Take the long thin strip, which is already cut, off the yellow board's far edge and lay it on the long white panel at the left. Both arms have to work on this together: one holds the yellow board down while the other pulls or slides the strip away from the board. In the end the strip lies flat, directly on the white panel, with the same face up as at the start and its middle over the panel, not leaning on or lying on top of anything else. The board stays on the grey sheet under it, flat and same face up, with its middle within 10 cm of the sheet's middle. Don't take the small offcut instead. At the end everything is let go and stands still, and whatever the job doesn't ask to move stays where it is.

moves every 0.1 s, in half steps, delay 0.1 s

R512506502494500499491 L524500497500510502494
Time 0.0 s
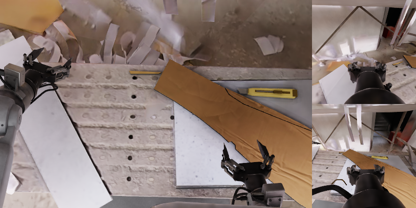C574 R559758299491557582599501510088e583684154 L433761361525558577595500469088e408705213

R525514505488502498491 L546500496500518502494
R536512511484502498479 L564500494499526504486
R538514511482502498484e536518529 L572500492499530504489
R534508512486502498490e538514529 L560500496501524504493
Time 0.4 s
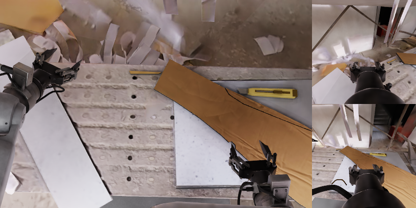C574 R564761299492566575600501509071e584686156 L443761359535559573590501456077e406704215

R534512512486502498483 L560502496501524504489
R538516511484502498484 L570502493499528504491e473482538
R536512511486502498489 L558500494499524504494e474482536
R534514510484502498483e545510538 L560500494499524504489
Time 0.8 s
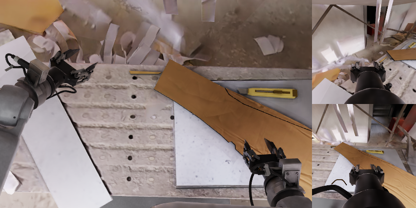C574 R571764301494574567600501507052e592689163 L456761358546561565580503441065e402702221

R538518509481502496485e622478570 L568504493499528504490
R536514509485500496490 L560500496500524502493
R533518506483498496483 L556500497501524504489
R535522505481502496485e608456586 L565502491499528504490
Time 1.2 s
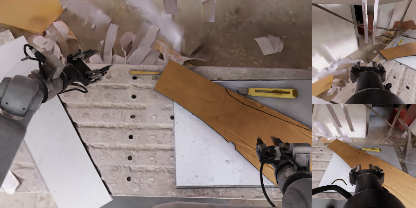C574 R578767302496582558600501505034e609687175 L468761356555562556568504427054e401700229

R538514509485500494490 L560500496500524502493
R531516506483500496484 L558500496501524504489
R537522505480502499486e568456584 L567504491499528504490
R540516511485500496491e556458573 L562498498500524502494
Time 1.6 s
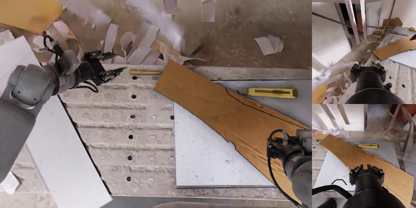C574 R584771303498589546600501504013e625680190 L481762354563564544553505416040e402700237

R531512508489500495490 L560500498501522504489
R521512503490502497492 L568502493499526504490
R519510504492502499500e524474541 L562498494498524502493
R512506502e525470533 L558500496501524504489
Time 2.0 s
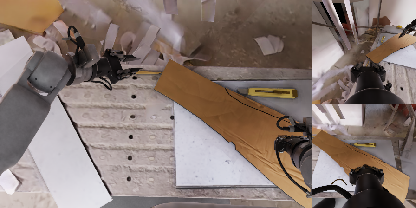C574 R589773305499592539600500503000e632674200 L494762352568566532537506407028e405700247

R508502499 L566502495501528504491
L562500496498524502494
Re517474524 L560502496499522504490
Re520468532 L566506493501526504491
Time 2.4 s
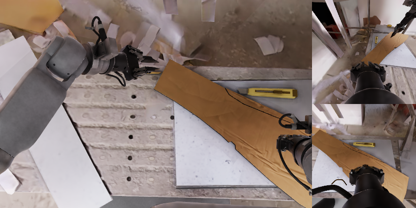C574 R590774305499593538600500503000e635670204 L506762351571568519520506402017e411699258

L564504494500524502494
L558510496499524504489
Re516470528 L564514496499526504491
Re519464536 L566510497501524504500
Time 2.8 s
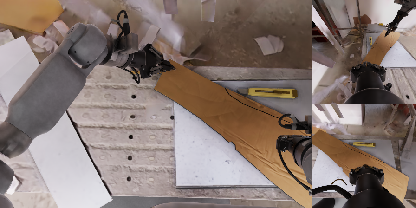C574 R590774305499593538600499503000e637667207 L519764349572569505502506400002e419698268

R504500499 L564514496501518504500
L566518493498516502500
L571520490498516502500
Re514472526 L544514496500510502500
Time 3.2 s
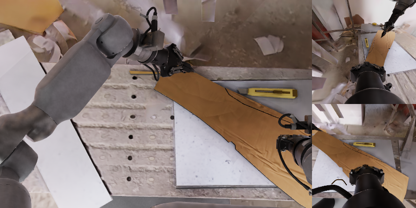C574 R590774305500593538600499503000e639664210 L532766348571570495488506401000e430697276

Re514472528 L542514496500510502500
R504498501 L544522496498510502500
L554516493498512502500
L538516497498508502500e536480529
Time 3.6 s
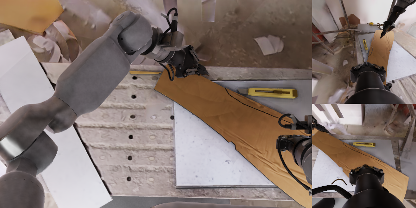C574 R590774305500593538600499503000e641661213 L543770347570571490480505402000e440696281

L528512500500506502500e524480525
Re507482519 L518514500501506504500
Re507482519 L520510497
L516506498500504500500
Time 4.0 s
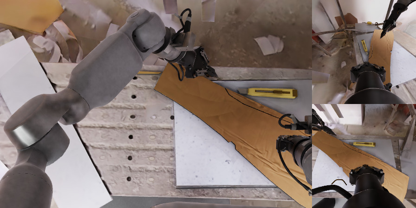C574 R590774305500593538600499503000e641660215 L548772346568572486476504403000e446694286

L514506498
L512506500500504502500
L514506500e512484517
L514504500e510484517
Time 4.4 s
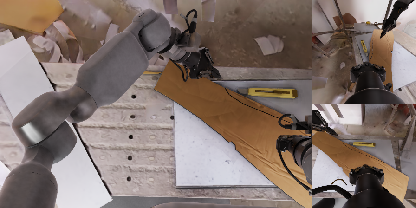C574 R590774305500593538600499503000e642659215 L552773345568572484474504404000e449693287

Re504488516 L504506501
Re504488514
hold
hold
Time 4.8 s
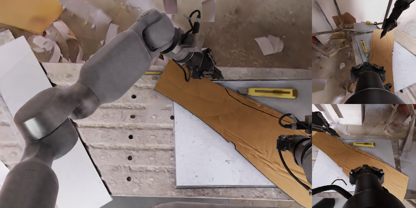C574 R591774305500593538600499503000e642657217 L552774345567572484473504404000e450691289

hold
hold
hold
hold
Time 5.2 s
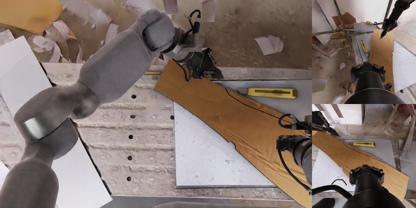C574 R590774305500593538600499503000e642657217 L553774346567572484473504404000e450691289

hold
hold
L502506498500496500500
L503510496500492500500
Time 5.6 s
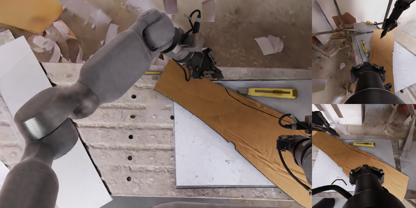C574 R590774305500593538600499503000e642657217 L553774346568572485473505404000e450691288

L503512492500492500500
L499512494
L500512498
L498510500
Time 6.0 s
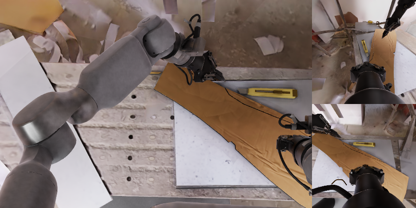C574 R591774305500593538600499503000e642657217 L554776345568572488477505403000e449693287

L500512498e499492508
L500516498e501492508
L492514501
L494510501
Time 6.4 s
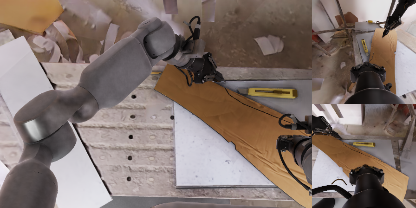C574 R591774305500593538600499503000e642657217 L554778345568572488477505403000e450692288

L500508500
L500512500
L500512500
L498512498
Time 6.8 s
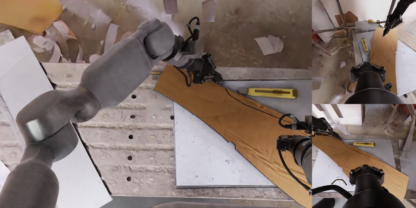C574 R591774305500593538600499503000e642657217 L554779345568572488477505403000e451692288

L498512498
L498514498e501492508
L499514496e501492508
L496514499
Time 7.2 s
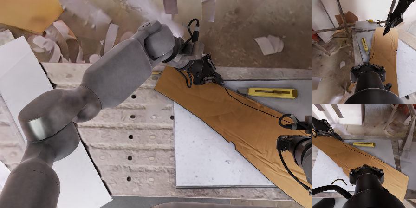C574 R591774305500593538600499503000e642657217 L554781345569572488478505403000e452691288

L496512501
L495510495
L500500500
hold
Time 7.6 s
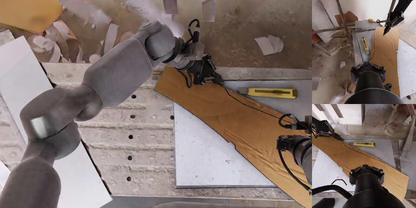C574 R591774305500593538600499503000e642657217 L554782345569572488478505403000e452691289

hold
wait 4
L497498496
L495496493
L492496483
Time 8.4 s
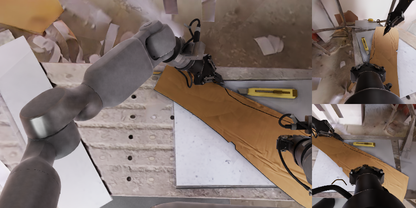C574 R591774305500593538600499503000e642657217 L554782345568572488478505403000e451691289

L488500473
L488502467
L489502465
L490500467
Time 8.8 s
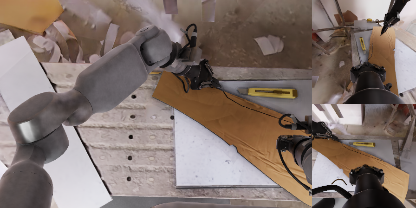C574 R591774305500593538600499503000e642657217 L552781341568572488478505403000e445692287

L492500471
L496486482
L499470492e473488506
L519462489e481486509
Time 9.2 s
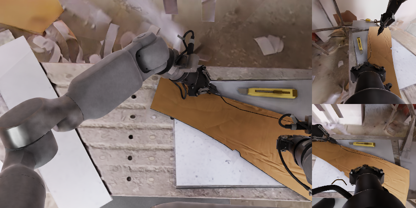C574 R591774305500593538600499503000e642657217 L550780336568572488478504403000e440693285

L534462485
L557472470
L563482469
L551490471
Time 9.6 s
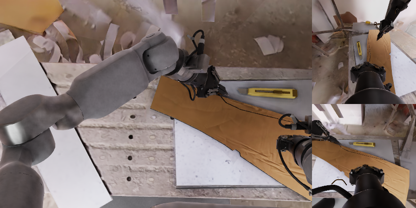C574 R591774305500593538600499503000e642657217 L557774333568573488478505403000e440692286

L539498477
L534502481
L532502482
L524502485
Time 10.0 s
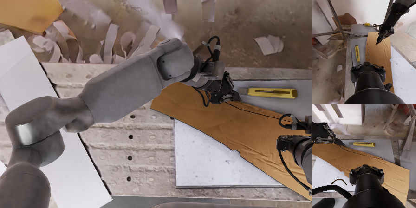C574 R591774305500593538600499503000e642657217 L565773329568572488477505403000e444693285

L519502489
L515502492
L513502492e501494506
L511504492e501492508
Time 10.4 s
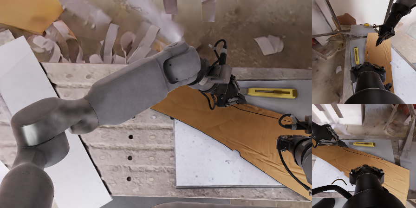C574 R591774305500593538600499503000e642657217 L569773326568572488477505403000e447694285

L511502494
L513502494
L512500496
L506500497
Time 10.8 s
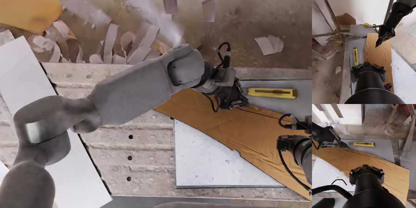C574 R591774305500593538600499503000e642657217 L571774325568572488477505403000e448693286

L502502500
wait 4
R500506498 L500500498500498498500
R499512496 L500502500
R499512496
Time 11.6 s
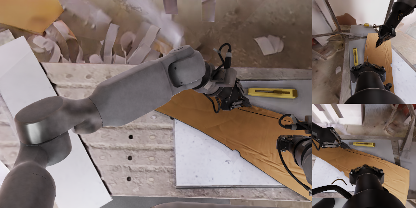C574 R591774305500593538600499503000e642657217 L572774325568572488478505403000e448694286

R499512492 L499502504
R499514494
R499514492 L500502502
R499512494
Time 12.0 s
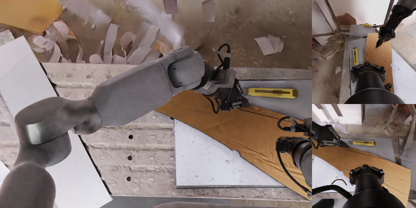C574 R591776304500593538600499503000e642658217 L571775325568572488478505403000e448694286

R499514494e501500508
R497512494e501498510 Le497490508
R499510496 Le495490509
R500510498 L496502503
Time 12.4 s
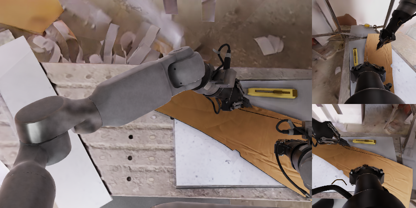C574 R590779303500593538600499503000e642658218 L572774325569571488478505402000e448693286

R499510496 L496502503
R499510494
R499512494
R497514494
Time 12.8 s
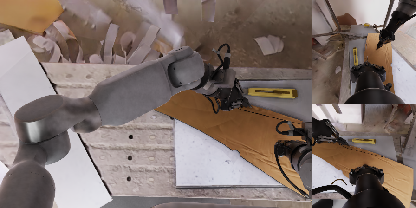C574 R591780303500593538600499503000e642659218 L572775325569572488478505403000e448693287

R497512494
R500500500
R500500500
hold
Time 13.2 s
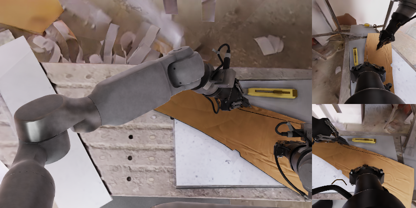C574 R591781302500592538600499503000e641660218 L572775325569572488478505402000e448693287

hold
hold
L502506500
L506510501
L506508499
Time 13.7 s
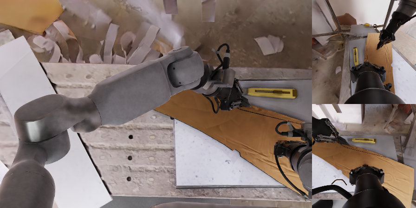C574 R591781302500592538600499503000e641659218 L571775326569572489479505402000e448693287

L505510495
L504514497
L503518496
L503516496
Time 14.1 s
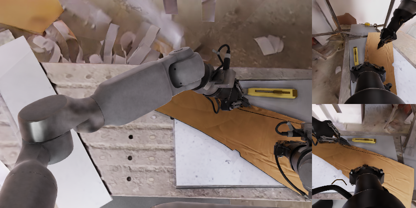C574 R591781302500592538600499503000e641659218 L572777326569572489479505402000e449693287

L501514496e509496505
L501512496e507494507
L500512498
L500512498
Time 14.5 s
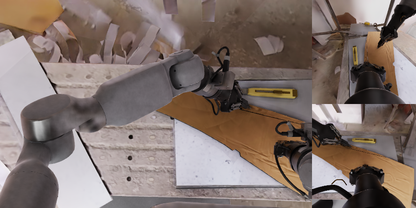C574 R591781302500592538600499503000e641659218 L572780325569572488478505402000e450693287

L502512498
L502514498
L500500500
L500500500
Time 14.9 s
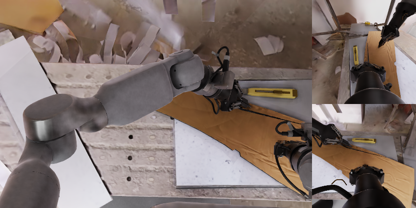C574 R591781302500593538600499503000e641659218 L573781326569571489479505402000e451692287

hold
hold
L500506500
L500510502
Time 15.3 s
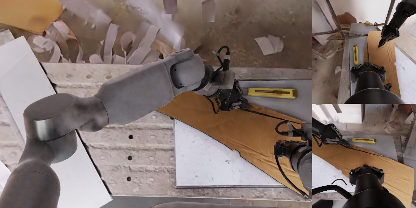C574 R591781302500593538600499503000e641659218 L573781327569572489479505402000e452692288

L503508506
L503504510
L500504512
L496504515
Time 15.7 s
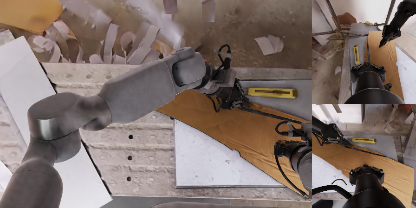C574 R591781302500593538600499503000e641659218 L574781328569571488478505403000e454692288

L496504513
L496504513
L495504511
L495504509
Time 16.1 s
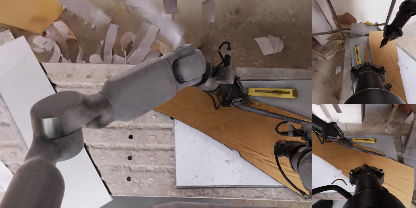C574 R591781302500593538600499503000e641659218 L574781330569571488478505403000e455691288

L497504504
L496504503
L496504501
L496504501
L496504501
L496504501
L498504500
L498504500
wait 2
L498490498
L498478498
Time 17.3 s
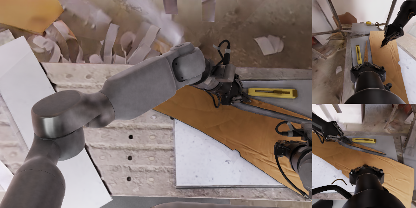C574 R591781303500593538600499503000e641659218 L573781331569572488478505402000e455691289

L502476502502498498500
L509476505
L513482504500498498533
L513488504500496500533
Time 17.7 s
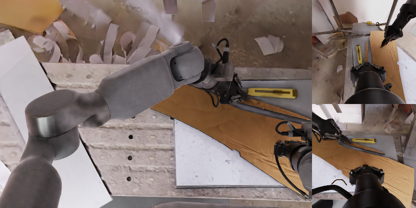C574 R591781303500593538600499503000e641659218 L572779331568572490480505402004e453691289

L512488502500498498526
L514488496499502496508
L512490496
L512490496
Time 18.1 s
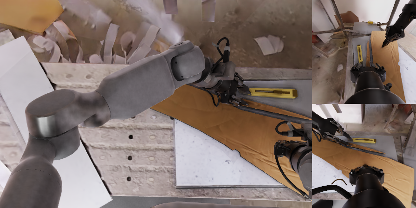C574 R591781303500593538600499503000e641659218 L572779332568573491482505402033e453691289

L510490497
L508490499
L506494499
L504496499
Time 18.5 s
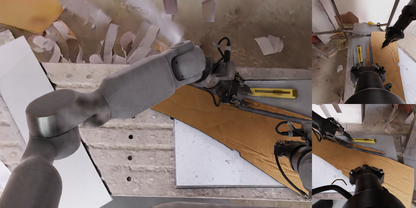C574 R591781303500593538600499503000e641659218 L573778332569572490481505402033e453691289

hold
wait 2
L499500496500496500500
L499500490500494500500
L496502484500494500500
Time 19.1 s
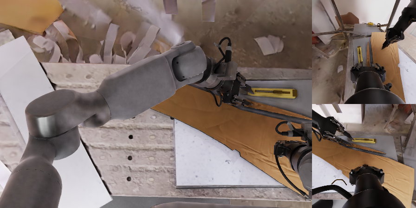C574 R591781303500593538600499503000e641659218 L574777332569572491483505402033e453691289

L494504485498492502500
L497508490
L499512494
L498512500
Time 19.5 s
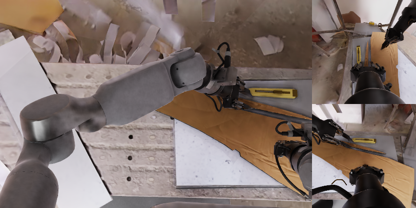C574 R591781303500593538600499503000e641659218 L573778329569572494486504401033e450693287

L498514500
L500518498
L498516498
L498516498e501494506
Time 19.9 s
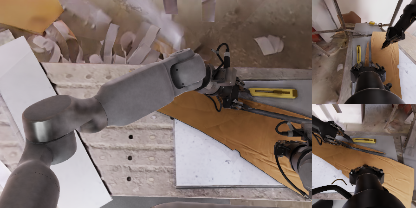C574 R591781303500593538600499503000e641659218 L573780330569572494487504401033e451693287

L498514498e503494506
L496516501
L496514501
L496516501
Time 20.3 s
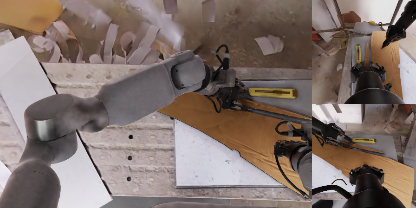C574 R591781303500593538600499503000e641659218 L573781330569572494487504401033e452692287

L496518499
L500500500500500500500
L500500500
hold
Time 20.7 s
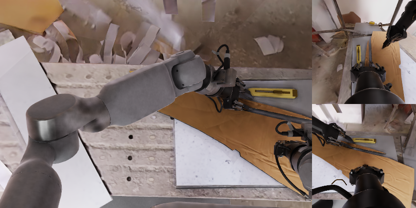C574 R591781303500593538600499503000e641659218 L574781330570571494486505401033e453692287

hold
L498502500500500500467
L498502500500500500467
L498504500500500500479
L498502500500500500486
